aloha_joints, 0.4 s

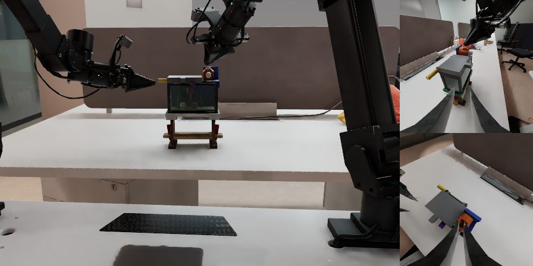R joints 28 109 105 -36 -7 -9, 472 -34 234, 60 45 -66, 62 -78 4, 8. L joints -4 100 57 22 59 22, 420 114 181, 38 -91 -18, -92 -38 -2, 29. Camera -474 -85 264, 97 8 -23, 8 -100 0
[-0.069, 1.746, 0.989, 0.391, 1.034, 0.384, 0.33, 0.483, 1.909, 1.828, -0.622, -0.116, -0.162, 0.10]

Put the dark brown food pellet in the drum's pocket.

[-0.069, 1.746, 0.989, 0.391, 1.034, 0.384, 0.34, 0.479, 1.906, 1.783, -0.585, -0.118, -0.165, 0.00]
